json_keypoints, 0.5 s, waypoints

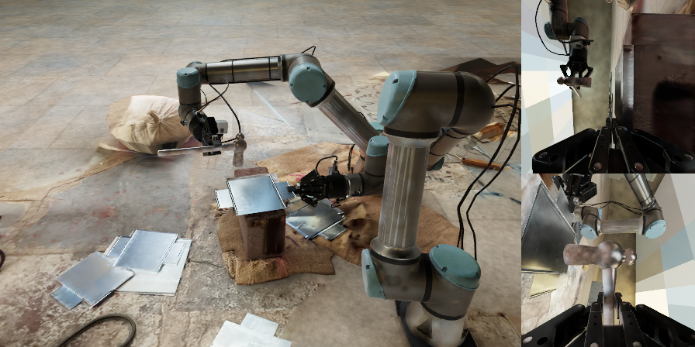R 588 3 331, -41 91 0, -12 -6 99, 22. L 363 28 195, 99 15 0, 0 0 -100, 5. Camera 449 1071 908, 1 -85 -53, -100 -1 0
{"right": {"points": [637.2, -106.2, 331.0, 590.2, 4.3, 310.3, 584.9, 1.8, 352.2]}, "left": {"points": [244.0, 9.4, 195.4, 362.5, 28.1, 182.6, 362.5, 28.0, 208.1]}}

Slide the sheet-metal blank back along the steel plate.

{"right": {"points": [637.3, -106.4, 330.7, 588.9, 3.5, 321.0, 586.4, 2.3, 341.2]}, "left": {"points": [267.3, 156.0, 198.0, 370.0, 94.0, 187.9, 370.0, 94.0, 208.0]}}
